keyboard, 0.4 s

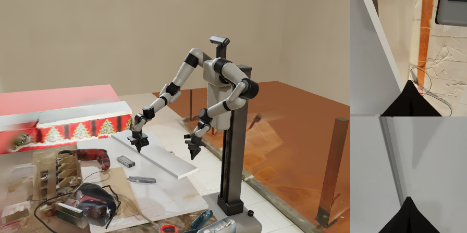R -209 799 1616, 4 100 2, -86 5 -52, 0. L 94 796 1522, -18 98 -8, 90 20 39, 0. Base. Camera 836, 0 34 94, 100 0 0

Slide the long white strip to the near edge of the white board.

R> a1 f16 j1 L> d4 f15 w4
